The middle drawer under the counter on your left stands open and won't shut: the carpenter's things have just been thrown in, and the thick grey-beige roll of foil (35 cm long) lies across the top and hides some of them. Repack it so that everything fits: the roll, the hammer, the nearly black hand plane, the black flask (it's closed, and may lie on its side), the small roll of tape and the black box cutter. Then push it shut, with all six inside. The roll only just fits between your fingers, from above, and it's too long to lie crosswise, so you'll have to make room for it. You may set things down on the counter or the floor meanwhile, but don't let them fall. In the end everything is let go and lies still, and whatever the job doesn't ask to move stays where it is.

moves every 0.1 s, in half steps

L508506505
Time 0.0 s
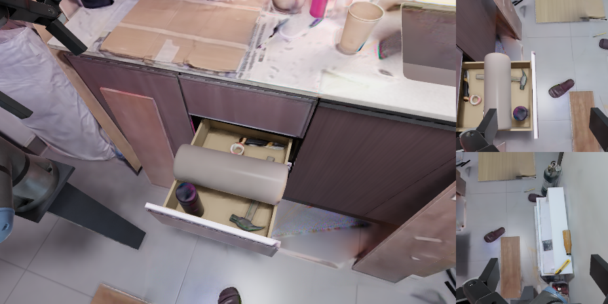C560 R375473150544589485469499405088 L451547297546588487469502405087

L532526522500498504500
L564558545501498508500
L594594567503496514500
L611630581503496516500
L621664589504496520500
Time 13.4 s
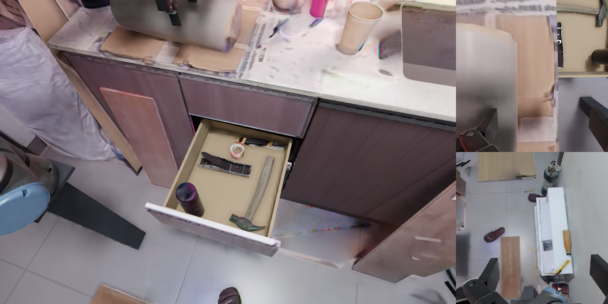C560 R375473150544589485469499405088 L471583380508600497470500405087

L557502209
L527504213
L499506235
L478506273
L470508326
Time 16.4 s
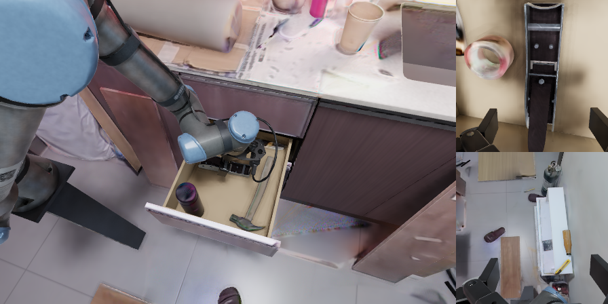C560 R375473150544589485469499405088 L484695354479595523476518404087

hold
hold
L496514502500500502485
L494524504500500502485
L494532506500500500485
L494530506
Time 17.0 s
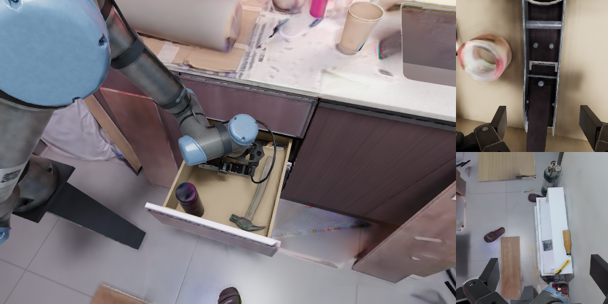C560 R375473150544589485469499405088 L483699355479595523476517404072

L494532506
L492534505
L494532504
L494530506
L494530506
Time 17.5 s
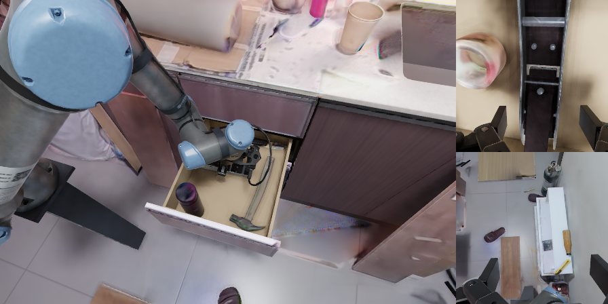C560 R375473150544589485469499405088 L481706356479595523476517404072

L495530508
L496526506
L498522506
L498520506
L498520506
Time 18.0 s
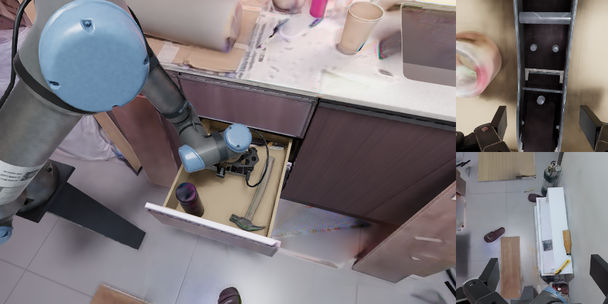C560 R375473150544589485469499405088 L480712357479595522476517404072

L498518506
L498516504
L500508504
hold
L502500502500500500460
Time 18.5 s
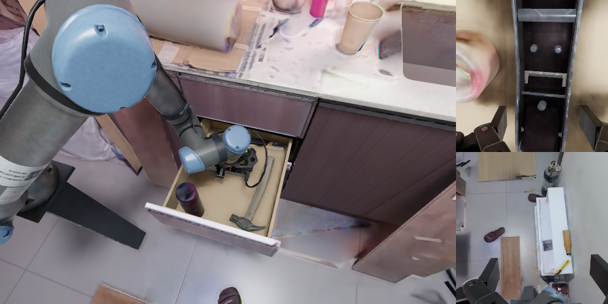C560 R375473150544589485469499405088 L479714358479595523476517404071

L502500502500500500460
L502500502500500500460
L500500500500500500460
L500494498500500500460
L502496500500500500460
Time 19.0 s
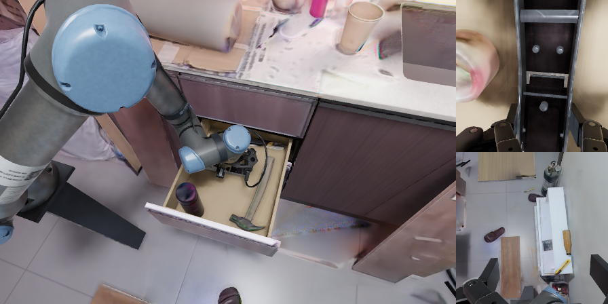C560 R375473150544589485469499405088 L479714358478595522476517404050

L502494500500500500460
L502496500
L504496502
L504496502
L504496500
L502488498500498500490
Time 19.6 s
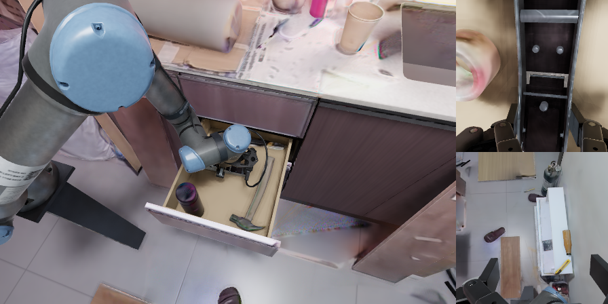C560 R375473150544589485469499405088 L479713358478595522476517404050

L502482496500496500490
L503476488500486500490
L504478480500478500490
L504480480500478500490
L503488490500488498490
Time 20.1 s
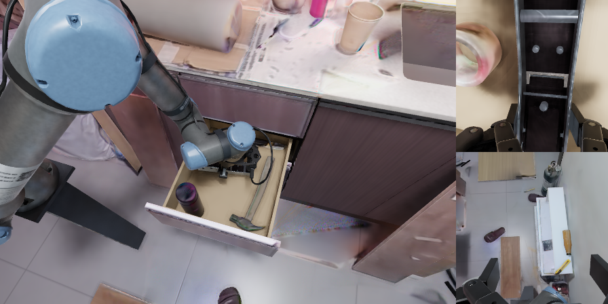C560 R375473150544589485469499405088 L480709355476595520488517402050

L502496498
hold
hold
hold
L503496490500486500490
L506494477500472500490
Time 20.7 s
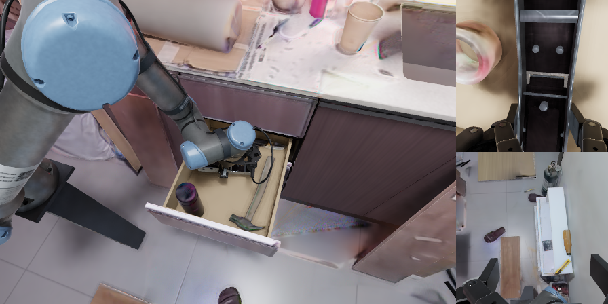C560 R375473150544589485469499405088 L480708353475595518493517402050

L506492475500472500490
L506492475500472500490
L508492473500468502490
L508494477500472502490
L508494477500472500490
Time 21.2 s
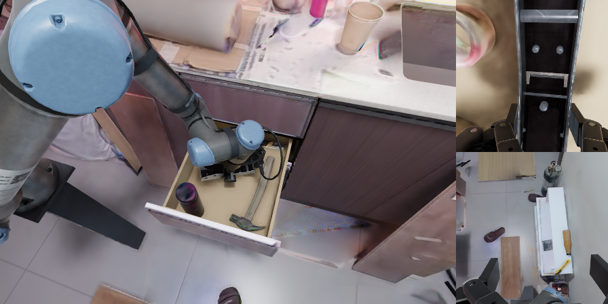C560 R375473150544589485469499405088 L482707348471595512516517403050

L506494475500468500490
L506496479500472500490
L506496479500470500490
L508498475502468500490
L511496467502454500490
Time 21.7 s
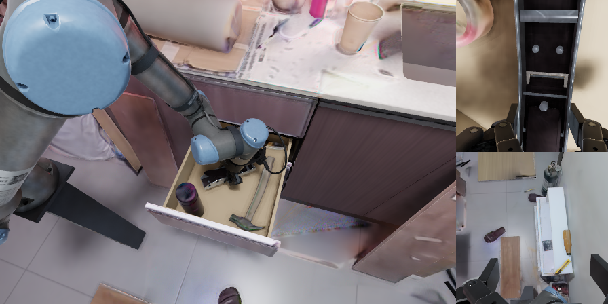C560 R375473150544589485469499405088 L484706343469595505540518410050

L511498467502456500490
L504498480500470500490
L506498479502472500490
L508498475502466500490
L509500465502456500490
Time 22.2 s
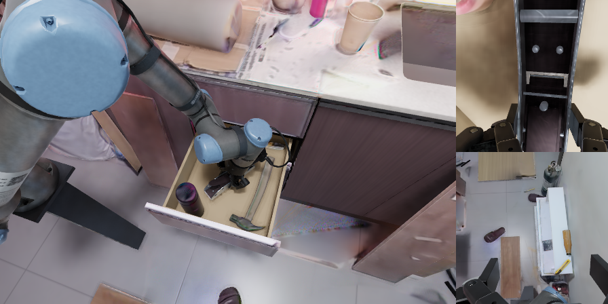C560 R375473150544589485469499405088 L485706337469595498564519425050

L507502465500456500490
L503502466500458500490
L501502466500458500490
L498502474500470500490
L496504474498474500490
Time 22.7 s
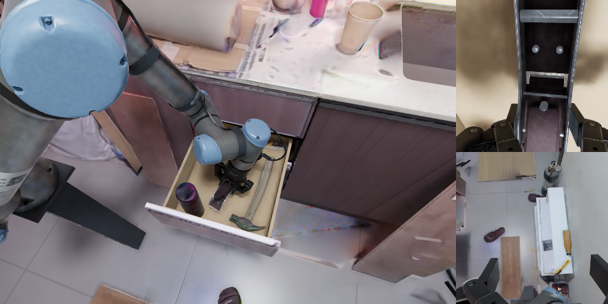C560 R375473150544589485469499405088 L486706330471595489583519447050

L494506472498476500490
L491508467498470500490
L494504478500480500490
L492508479500480500490
L492510477500480498490
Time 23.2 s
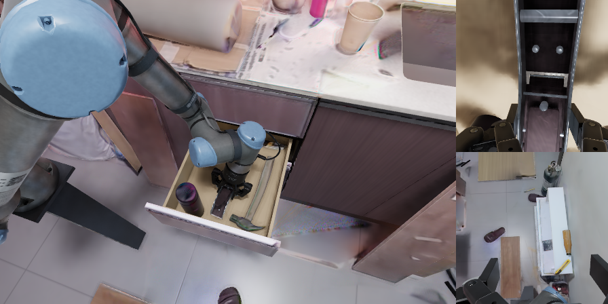C560 R375473150544589485469499405088 L485708325474595483591518463050

L489514469498474498490
L490514475498480500490
L492514481498482500490
L493516483500484500490
L493518487500488500490
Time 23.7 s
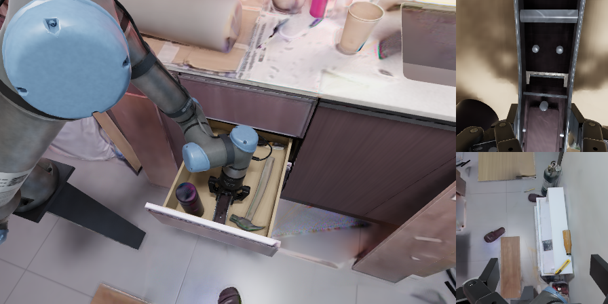C560 R375473150544589485469499405088 L484710320478595479596517477050

L496522494
L496516498
L498510498
L498502498500500502516
L498502498500500502516
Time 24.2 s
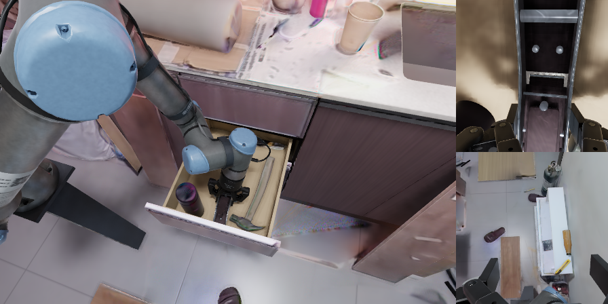C560 R375473150544589485469499405088 L483712320478595479596517479052

L498502498500500502516
L498502498500500500511
hold
hold
hold
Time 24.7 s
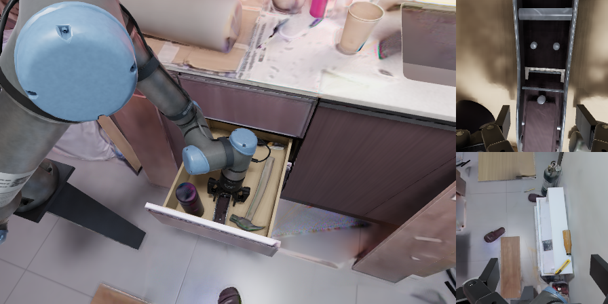C560 R375473150544589485469499405088 L483712320478595479596518479065

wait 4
L500488500
L500476500
L500466500
L502464502
L502464502
L502466502
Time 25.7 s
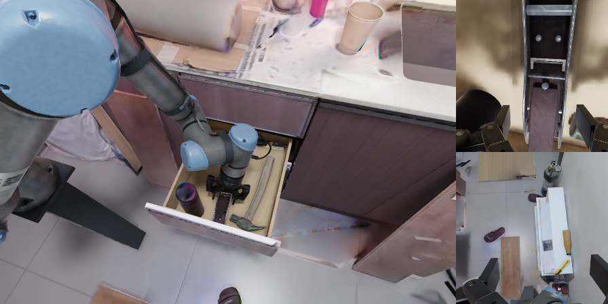C560 R375473150544589485469499405088 L483706319477595478596518479065

L502466502500500500515
L502466502500500500515
L502470502500500498515
L502482502
L502492500
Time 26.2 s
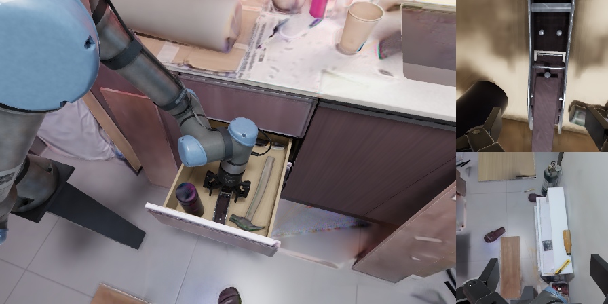C560 R375473150544589485469499405088 L483701319478595478596518479081

L502496502
L502496502
L502496502
L504496502
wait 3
L494492506498496498500
L489484513494494494500
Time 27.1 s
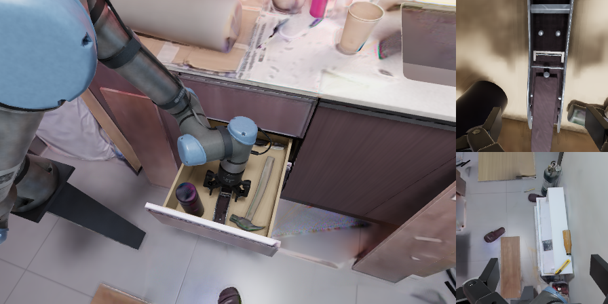C560 R375473150544589485469499405088 L483700320479595477597516480081

L481478518491490493500
L483478515491490493500
L483478515493488493500
L483478515493490493500
L481478516493490493500
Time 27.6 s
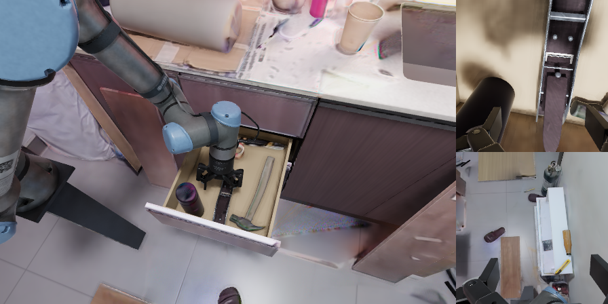C560 R375473150544589485469499405088 L479694324487595470599509487081

L479478514491488493500
L479478512491488493500
L479480512489486493500
L479480512492488495500
L483484509494490496500
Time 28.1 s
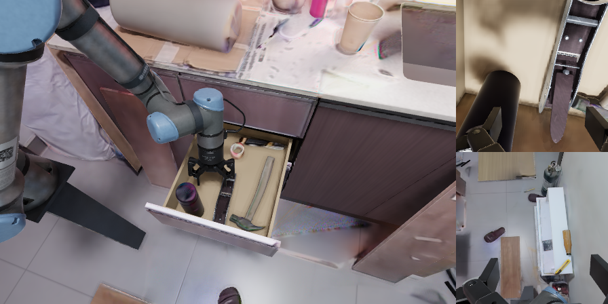C560 R375473150544589485469499405088 L474690327495593463600504496081

L483484507494492494500
L481484508491490493500
L475480508489488493500
L475480508491488493500
L475480508491488493500
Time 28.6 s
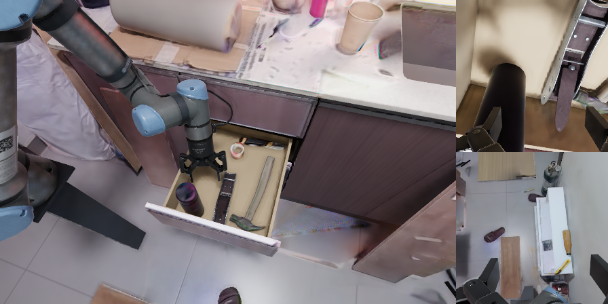C560 R375473150544589485469499405088 L470686328503590457600498504081

L479484508493490493500
L478484504491490493500
L476484500489488493500
L472482498487486493500
L472482498487484493500
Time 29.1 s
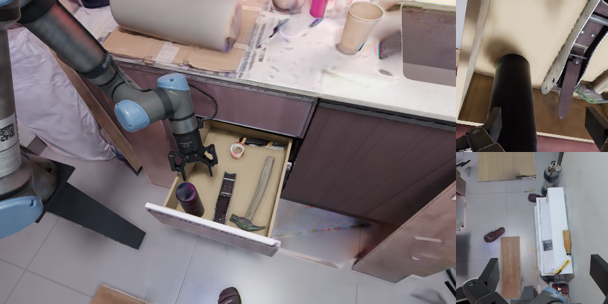C560 R375473150544589485469499405088 L464682329513586451599493514081

L478486498490488495500
L477486494488486495500
L477486490484484495500
L473482486480480496500
L481486491486486497500
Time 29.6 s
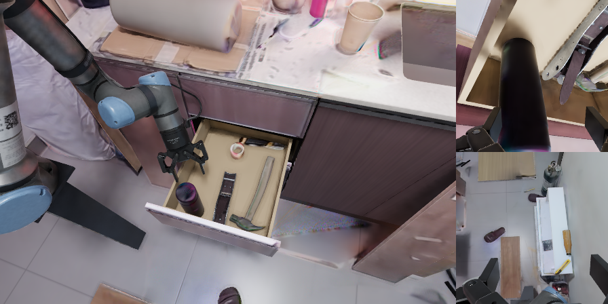C560 R375473150544589485469499405088 L459678327523579444596491527081

L483486487482486497500
L483486483478484498500
L482486481476482498500
L482486479474484500500
L480486480472486500500
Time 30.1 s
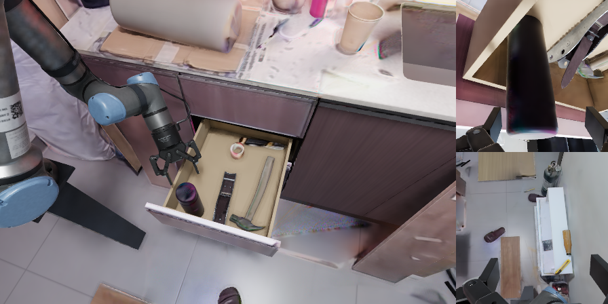C560 R375473150544589485469499405088 L456675324532569435592495539081

L482488481474488500500
L489494487484492501500
L493496493490496501500
L496498494
L498500496
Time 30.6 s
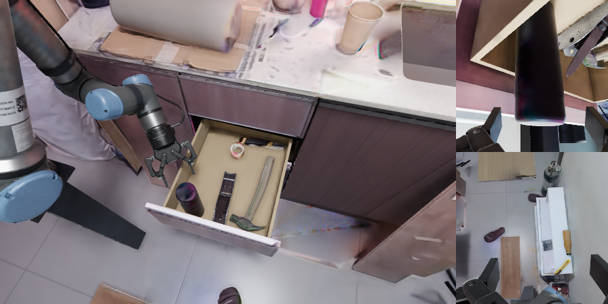C560 R375473150544589485469499405088 L454673322535561429590500544081

hold
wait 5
L503508492
L507516485
L508524479
L508524477
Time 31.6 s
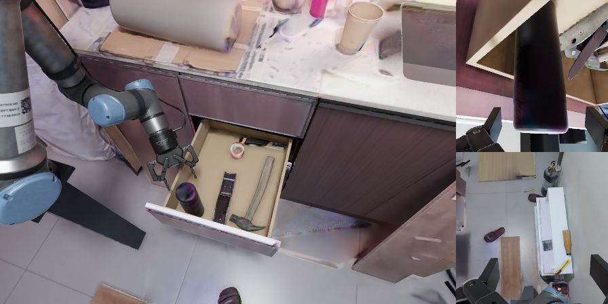C560 R375473150544589485469499405088 L455676320535561429590500544081

L508524475
L510522477
L508524477
L508522477
L505516486
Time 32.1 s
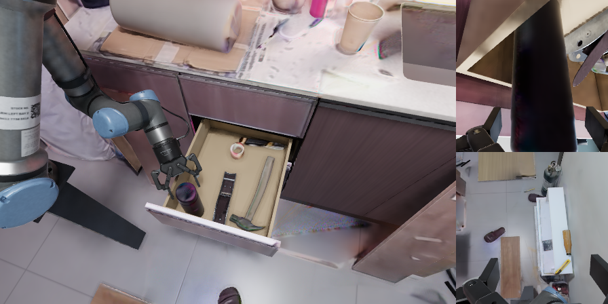C560 R375473150544589485469499405088 L457681315535561429590500544081

L505514486
L505514486
L507514485
L504506494
hold
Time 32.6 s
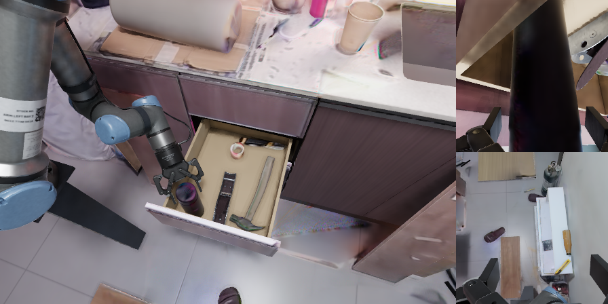C560 R375473150544589485469499405088 L458683312535561429590500544081

L500500500500500500460
L500500500500500500460
L500500500500500500460
L500500500500500500460
L500500500500500500460
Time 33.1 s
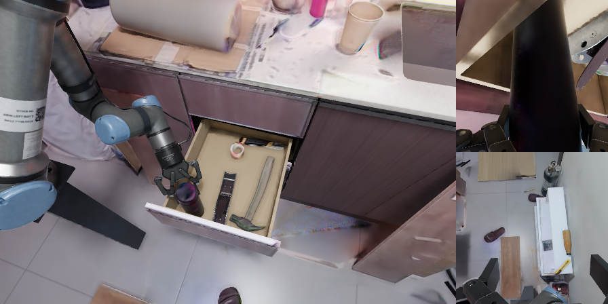C560 R375473150544589485469499405088 L458683312535561429590500544063

L500500500500500500460
L500500500500500500460
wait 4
L502490502504500500490
L506480506506502502490
L513474509512506501490
L517476513514508503490
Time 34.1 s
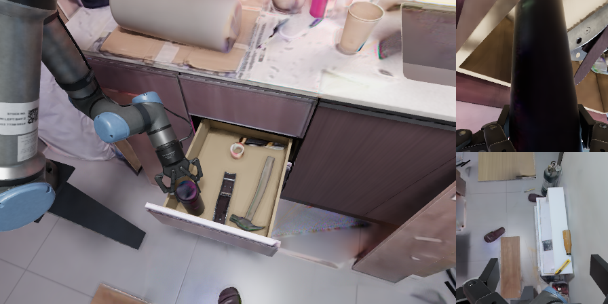C560 R375473150544589485469499405088 L459680313533565431591499542063

L521478514518508503490
L521478516518508503490
L519482515516508501490
L513488511510506499490
L506494504
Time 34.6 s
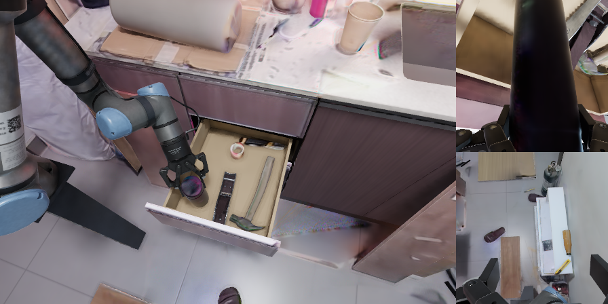C560 R375473150544589485469499405088 L463677316528572437593496537063

L502496502
hold
hold
hold
hold
L511498507512504501490
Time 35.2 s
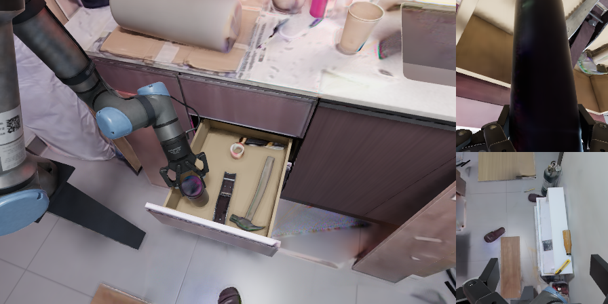C560 R375473150544589485469499405088 L463677316528573437593495536063

L519496515524508502490
L523496516528510504490
L523496516528512504490
L525498516530512504490
L525496516528510502490
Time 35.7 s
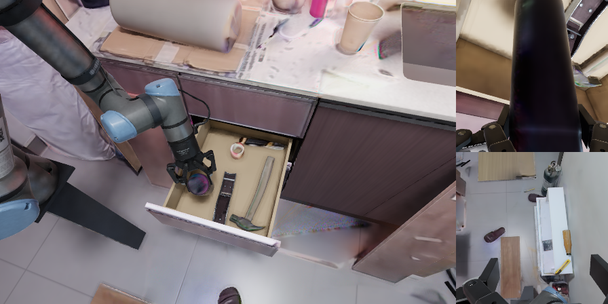C560 R375473150544589485469499405088 L468676319522584451596491528063

L523500516528510502490
L526500518530512502490
L523502516528512502490
L523502516528510502490
L523506516528512502490
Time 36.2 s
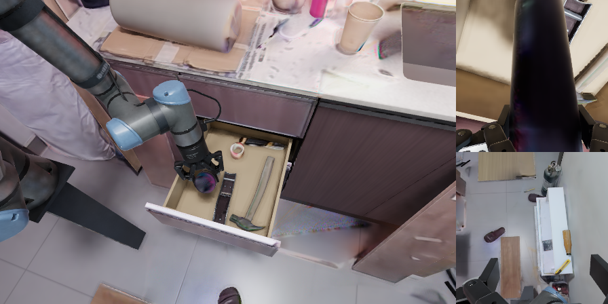C560 R375473150544589485469499405088 L473676324517594471598488516063

L525506514528512502490
L523508514526512502490
L523510514528510502490
L523510514526510502490
L523512514526512502490
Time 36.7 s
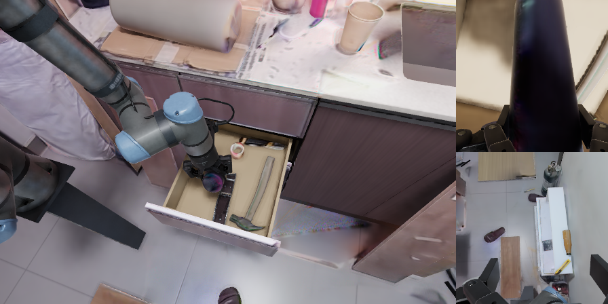C560 R375473150544589485469499405088 L479678327514599491599487505063

L525512514526512502490
L523514514526512500490
L523514512526512500490
L523516514526512500490
L527516514528514502490
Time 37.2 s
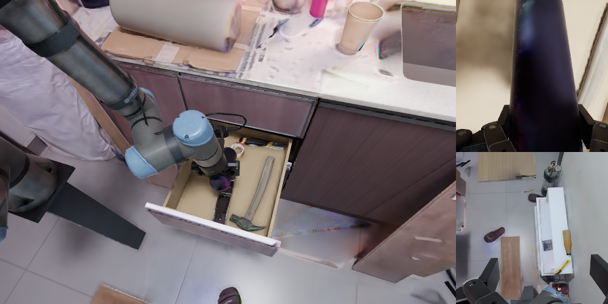C560 R375473150544589485469499405088 L484681330513599510599488492063

L517512511518508501490
L517512509516508501490
L517514511518508501490
L523520514524512502490
L519516513520508500490
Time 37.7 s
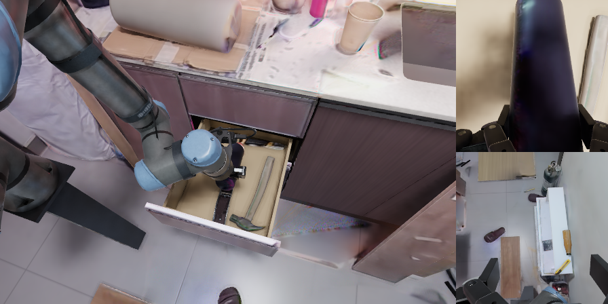C560 R375473150544589485469499405088 L489684333514596524598490483063

L519516511518508501490
L521518510518508501490
L523522512520512500490
L523522514520510500490
L515516509514508501490
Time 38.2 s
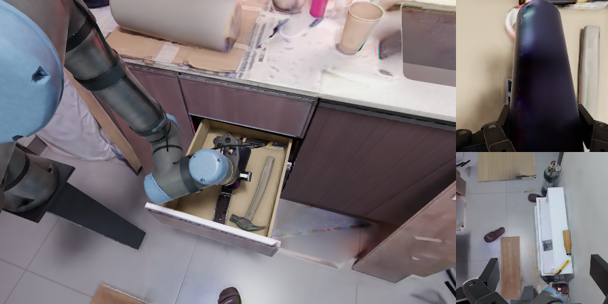C560 R375473150544589485469499405088 L493688336516592537597494475063

L517516509510506501490
L517518509510508501490
L521524512512508501490
L521524512514510501490
L521526512512508501490
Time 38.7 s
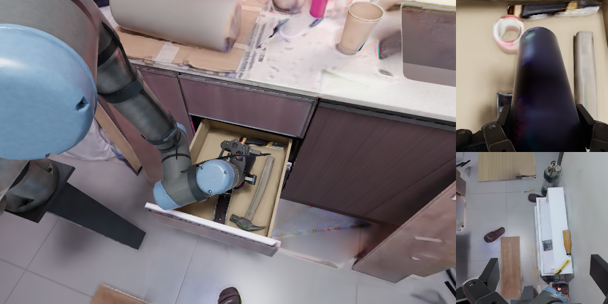C560 R375473150544589485469499405088 L498692338517588544595497469063

L515516507508506501490
L511518507506504502490
L511520507506504502490
L517528511508506501490
L517528509508506501490
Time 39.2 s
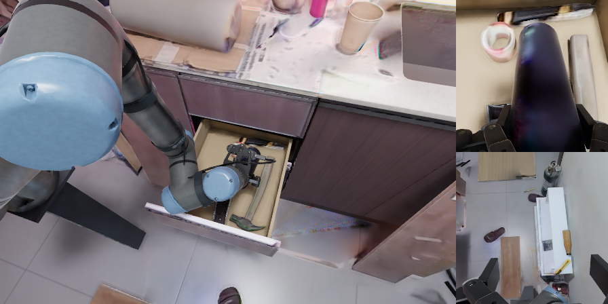C560 R375473150544589485469499405088 L501695340518586548594499465063

L517530509508506503490
L515530509506502504490
L513530509506500504490
L509532509504498504490
L511532509504498504490
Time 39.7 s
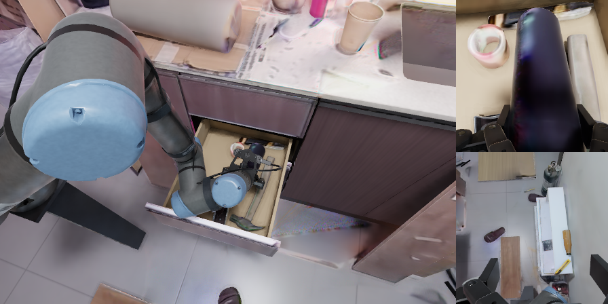C560 R375473150544589485469499405088 L505701342518584552593503463063

L511532511504498504490
L507526507
L502522504
L498520500
L500514500
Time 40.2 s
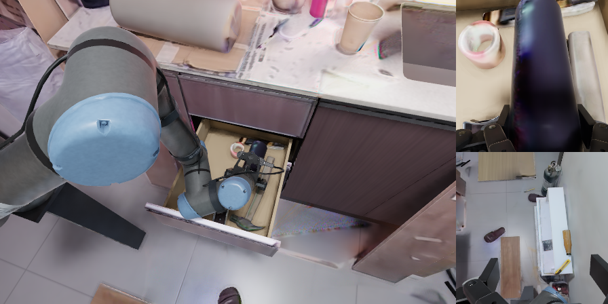C560 R375473150544589485469499405088 L506707344516583554593505464063

L498510498
L498504498500500502514
L498504498500500502512
L498502500500500500512
L498502500500500500507
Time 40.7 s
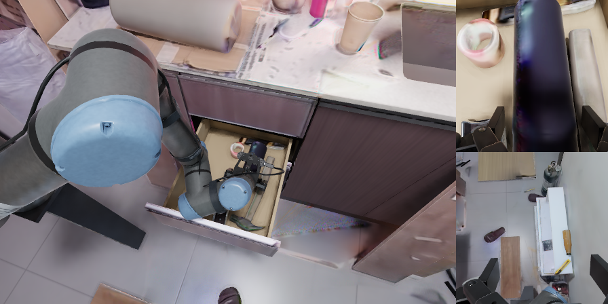C560 R375473150544589485469499405088 L506707343516583554593505464075

hold
L498504500
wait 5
L498490494
L495480486
L494470480
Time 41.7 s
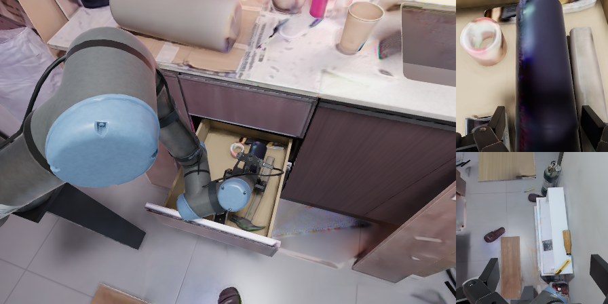C560 R375473150544589485469499405088 L506707343515583554593506464074

L496468480
L497468482
L497470484
L499470484500500498513
L499470482500500498513
